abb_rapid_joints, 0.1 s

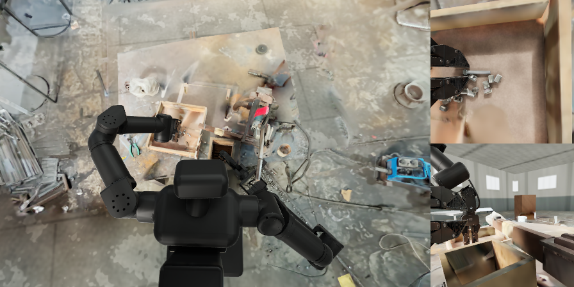R joints 49 -52 11 -138 -109 0 11, 278 -79 210, 70 70 -14, -10 -10 -99, 17. L joints -93 36 -127 -102 -145 -43 33, 409 206 25, 0 0 -100, 99 -16 0, 17. Camera 1 -44 1254, 30 1 -95, 6 -100 1
T_ROB_R: MoveAbsJ [49.3,-51.8,10.8,-138.4,-109.3,-0.4,11.1], vmax, fine, tool0;
T_ROB_R: g_MoveTo 17.5;
T_ROB_L: MoveAbsJ [-92.7,36.4,-127.4,-102.2,-145.1,-43.0,33.0], vmax, fine, tool0;
T_ROB_L: g_MoveTo 17.0;

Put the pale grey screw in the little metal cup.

T_ROB_R: g_MoveTo 16.9;
T_ROB_L: MoveAbsJ [-93.0,37.3,-127.9,-102.3,-145.6,-42.2,33.3], vmax, fine, tool0;
T_ROB_L: g_MoveTo 16.6;
